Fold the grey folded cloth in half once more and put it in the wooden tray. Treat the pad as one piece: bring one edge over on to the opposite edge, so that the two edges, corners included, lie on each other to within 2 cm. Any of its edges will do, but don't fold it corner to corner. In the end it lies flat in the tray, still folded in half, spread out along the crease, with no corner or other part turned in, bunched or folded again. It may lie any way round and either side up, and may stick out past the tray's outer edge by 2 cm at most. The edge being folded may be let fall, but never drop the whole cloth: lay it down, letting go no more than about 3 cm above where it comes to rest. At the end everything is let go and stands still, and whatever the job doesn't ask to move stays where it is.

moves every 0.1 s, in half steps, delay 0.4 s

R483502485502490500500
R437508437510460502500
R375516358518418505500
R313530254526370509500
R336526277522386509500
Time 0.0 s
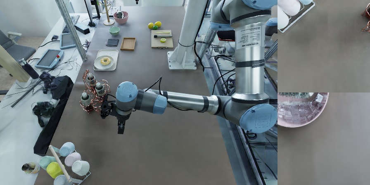C555 R489706738503600497510502599088 L471685328479598501500499600087

R378522323514412505500
R369532252516392509500
R403524304510418508500
R382538189513380513500
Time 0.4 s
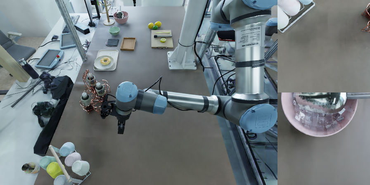C555 R477708724502600505482496598088 L471685328479598501500499600087

R412530246511406512500
R437522301506428508500
R441528222507408512500
R460522282504428510500
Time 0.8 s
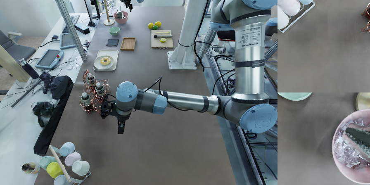C555 R459712694494599511440488579088 L471685328479598501500499600087

R464526191505404516500
R477518255503426512500
R489518224501418514500
R499512296498440510500
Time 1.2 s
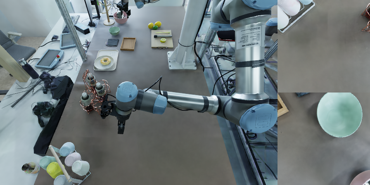C555 R451715668487599511418483555088 L471685328479598501500499600087

R504508322498450510500
R505504380498466508500
R505502424498480504500
R502500456500488502500
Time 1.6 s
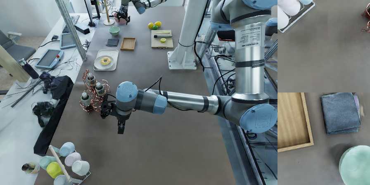C555 R448718633478597506405477520088 L471685328479598501500499600087

R501498476500494502500
R499498488
R500498494
R500498496
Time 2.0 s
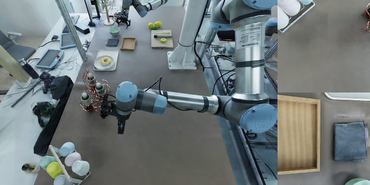C555 R448719620475597502404475508088 L471685328479598501500499600087

hold
hold
hold
hold
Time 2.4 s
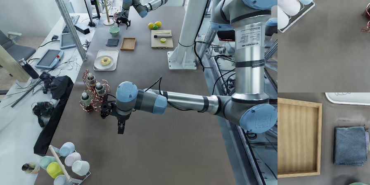C555 R449718618474597502404474506088 L471685328479598501500499600087

hold
R490514496
R467546479
R438588457500502500500
R415628436500504500500
R404652420
R408654418500506500500
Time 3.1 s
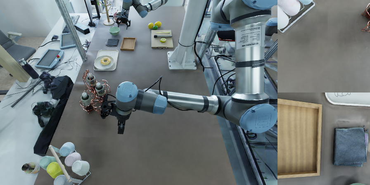C555 R448719617474597502404474506088 L471685328479598501500499600087

R427628429
R452590450
R473554471
R487530485
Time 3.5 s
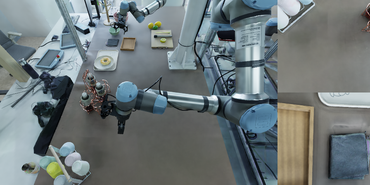C555 R438734609474597502404474507088 L471685328479598501500499600087

R494516494
R498508498
R500506500
hold
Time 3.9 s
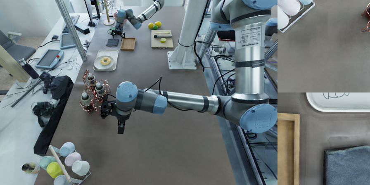C555 R432744604474597502404474509088 L471685328479598501500499600087

hold
hold
hold
hold
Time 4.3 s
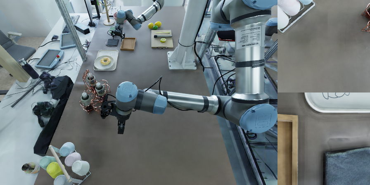C555 R432745603474597502404474509088 L471685328479598501500499600087

R500504500500500498460
R500508500500500498460
R500512500500500498460
R500514500
R500514500500498500460
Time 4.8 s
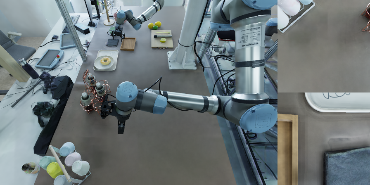C555 R432745603474597502404474509088 L471685328479598501500499600087

R500514500500498500469
R500512500500500500480
R500510500500500500480
R500510500500500500492
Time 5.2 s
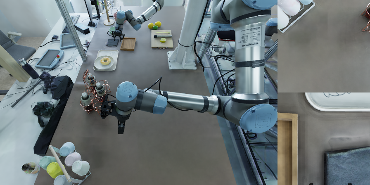C555 R432747603475597503404475509047 L471685328479598501500499600087

R500508498
R500508498
R500508498
R500508500
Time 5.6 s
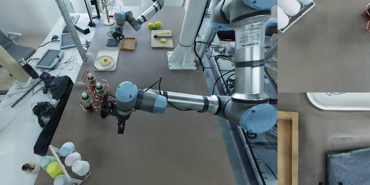C555 R432748604475597503404475509028 L471685328479598501500499600087

R500508500
R500508500
R500508500
R500508498
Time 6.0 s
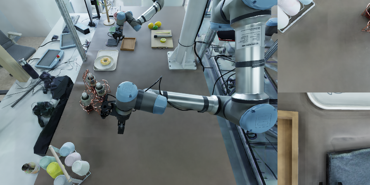C555 R432749603475597503404475509028 L471685328479598501500499600087

R498508498
R498508498
R498508500
R500506500
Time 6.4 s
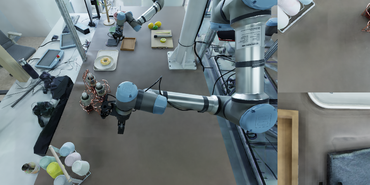C555 R432750604475597503404475509028 L471685328479598501500499600087

hold
hold
hold
hold
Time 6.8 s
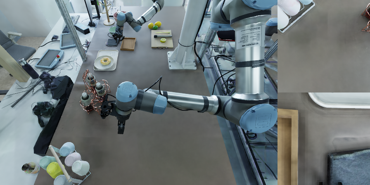C555 R432751603475597503404475509028 L471685328479598501500499600087

R500500500500500500472
R500500500500500500472
R500500500500500500472
hold
R500500500500500500486
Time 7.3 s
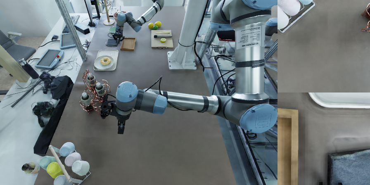C555 R432752603475597502404475509028 L471685328479598501500499600087

R500500500500500500490
R500500500500500500490
R500500500500500500490
hold
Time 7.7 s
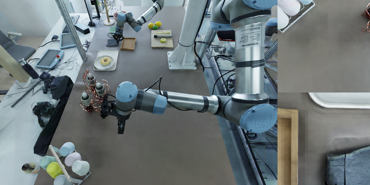C555 R432752603475597502404475509010 L471685328479598501500499600087

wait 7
R496476498
R490418496
R488340495
R488270499
R500240504
R504292506
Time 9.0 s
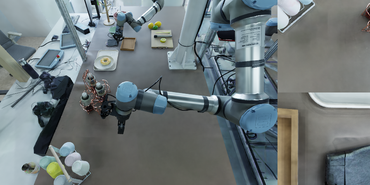C555 R432751603475597503404475509010 L471685328479598501500499600087

R510332510
R508394508
R506436506
R502464506
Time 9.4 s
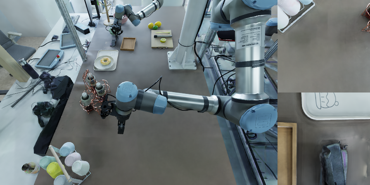C555 R431725602475597503404475509010 L471685328479598501500499600087

R500480504
R500488504
R498494504
hold
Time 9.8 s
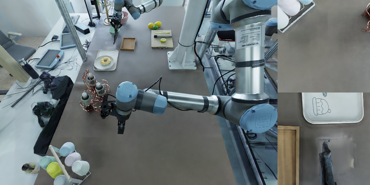C555 R432713603475597502404475509010 L471685328479598501500499600087

hold
hold
hold
R516506493
